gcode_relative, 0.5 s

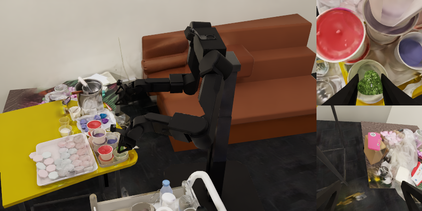R 602 -267 -58, 83 -9 -56, -2 -99 13, 99. L 576 345 57, 56 -4 -83, -7 -100 0, 36. Base. Camera 512 1689 1216, -7 -82 -56, -100 9 0

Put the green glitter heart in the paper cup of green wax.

T2 G91 G1 X2.8 Y0.6 Z-7.4 A0.0 B0.0 C0.4 S50.8
